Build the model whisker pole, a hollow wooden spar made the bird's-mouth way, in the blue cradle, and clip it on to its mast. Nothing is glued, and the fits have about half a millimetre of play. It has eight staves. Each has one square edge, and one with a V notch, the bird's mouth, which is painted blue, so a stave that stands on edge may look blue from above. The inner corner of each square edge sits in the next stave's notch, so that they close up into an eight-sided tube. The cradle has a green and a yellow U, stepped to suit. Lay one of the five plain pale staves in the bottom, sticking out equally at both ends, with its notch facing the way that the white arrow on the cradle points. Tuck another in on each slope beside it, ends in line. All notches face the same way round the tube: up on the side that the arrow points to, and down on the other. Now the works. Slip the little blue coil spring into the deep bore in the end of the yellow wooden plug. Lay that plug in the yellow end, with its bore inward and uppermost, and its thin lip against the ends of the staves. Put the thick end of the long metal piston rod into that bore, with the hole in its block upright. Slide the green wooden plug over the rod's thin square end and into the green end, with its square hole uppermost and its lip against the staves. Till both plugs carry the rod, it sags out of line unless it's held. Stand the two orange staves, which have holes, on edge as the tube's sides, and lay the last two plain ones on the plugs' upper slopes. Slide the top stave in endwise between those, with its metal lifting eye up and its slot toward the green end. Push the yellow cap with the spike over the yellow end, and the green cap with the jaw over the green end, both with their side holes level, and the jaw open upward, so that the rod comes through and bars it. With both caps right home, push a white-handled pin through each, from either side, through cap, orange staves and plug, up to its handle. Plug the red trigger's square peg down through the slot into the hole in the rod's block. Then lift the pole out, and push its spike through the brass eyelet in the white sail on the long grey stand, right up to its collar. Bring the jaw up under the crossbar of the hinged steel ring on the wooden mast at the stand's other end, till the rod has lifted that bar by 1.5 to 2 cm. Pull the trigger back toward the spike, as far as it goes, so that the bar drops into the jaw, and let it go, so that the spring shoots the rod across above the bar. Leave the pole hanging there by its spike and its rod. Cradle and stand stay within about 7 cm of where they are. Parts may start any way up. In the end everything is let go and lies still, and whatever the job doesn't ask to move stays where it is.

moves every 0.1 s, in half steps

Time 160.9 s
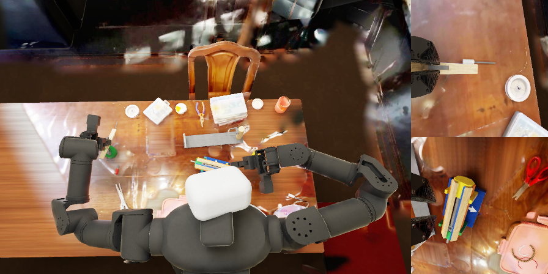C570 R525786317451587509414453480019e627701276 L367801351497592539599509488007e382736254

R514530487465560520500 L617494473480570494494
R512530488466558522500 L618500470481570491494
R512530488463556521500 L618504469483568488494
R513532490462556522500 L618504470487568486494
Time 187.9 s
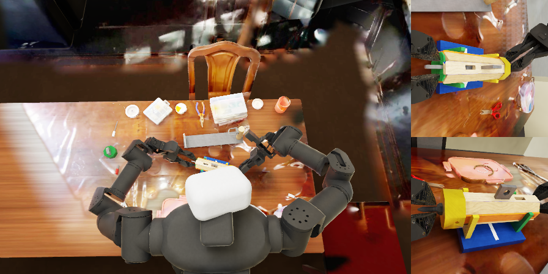C570 R533817313436562455518570570013e612724289 L479816326579557480475500403019e400753262

R500500500500500500510
hold
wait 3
R506498504
R509494505
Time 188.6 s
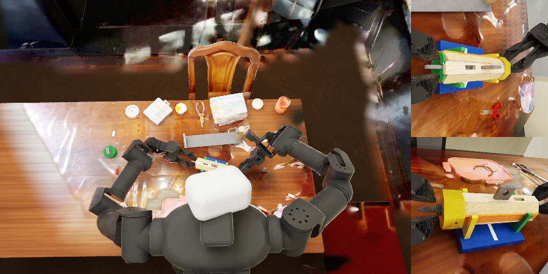C570 R533817313436562455518570570019e612724290 L479816326579557480475500403019e400753262

R520484511
R527476516
R531474521
R530474522
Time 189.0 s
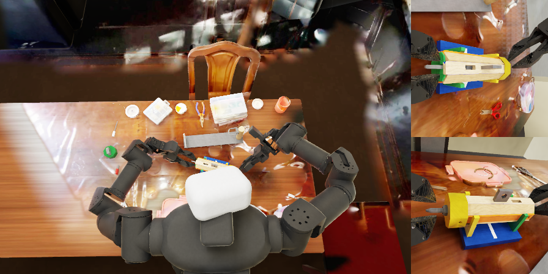C570 R537813315436562454517570570019e613722289 L479816326579558480475500403019e400752262

R522486514
R509496505
hold
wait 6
L495494502
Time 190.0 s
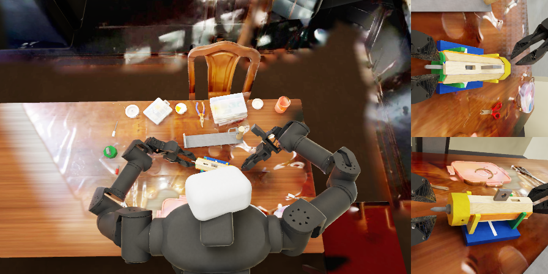C570 R539811317436562455518569570019e614721289 L479816326579558480475500403019e400752262

L490490502
L474476505503500501500
L459464507506500504500
L430464510518502511500
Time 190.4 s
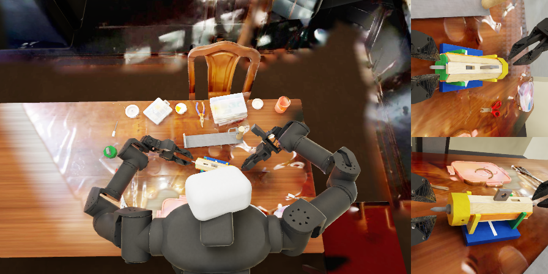C570 R539811317436562455518569570019e614721289 L475811327579558481475501403019e397750262

L409466508530506517500
L381476510540510526500
L367486508547514531500
L360492506549518535500e442432454
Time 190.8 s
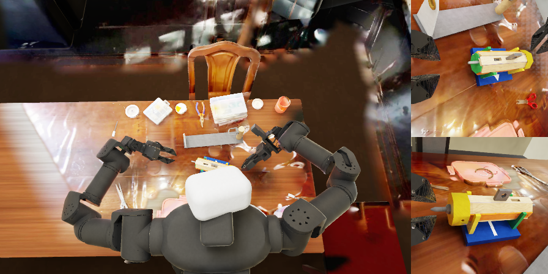C570 R539811317436562455518569570019e614721289 L450806330565576497464526410019e383736254

L359496505548520538500e449430455
L360496506544520539500
L357498504541520541500
L359502505538522544500
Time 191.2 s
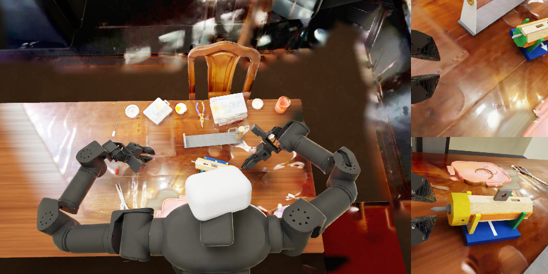C570 R539811317436562455518569570019e614721289 L422805332542589517443540429019e373721247

L359508500534524546500
L362512501530526548500e486446469
L360518497526528552500e504524441
L358518503529522549500e511548431
